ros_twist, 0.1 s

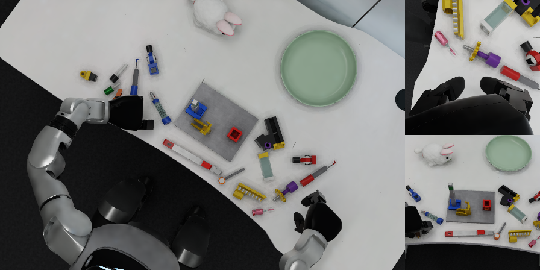R 288 -282 69, 1 34 -94, 100 -2 1, 21, tips -10 61 133, -11 91 131, -47 33 64. L 272 199 9, 0 -1 -100, 26 -97 1, 26, tips 5 65 124, 8 99 131, 44 39 55. Camera 242 -26 1392, 6 4 -100, 50 -87 0

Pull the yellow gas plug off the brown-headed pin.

right_twist: {linear: {x: 0.000, y: 0.000, z: 0.000}, angular: {x: 0.00, y: 0.00, z: 0.00}}
right_gripper: {position: 0.018}
right_thumb: {thumb_x: 0.000, thumb_y: 0.000, thumb_z: 0.000}
right_index: {index_x: 0.000, index_y: 0.000, index_z: 0.000}
right_middle: {middle_x: 0.000, middle_y: 0.000, middle_z: 0.000}
left_twist: {linear: {x: 0.002, y: -0.002, z: 0.021}, angular: {x: -0.09, y: -0.01, z: -0.02}}
left_gripper: {position: 0.023}
left_thumb: {thumb_x: 0.000, thumb_y: 0.000, thumb_z: 0.000}
left_index: {index_x: 0.000, index_y: 0.000, index_z: 0.000}
left_middle: {middle_x: 0.000, middle_y: 0.000, middle_z: 0.000}
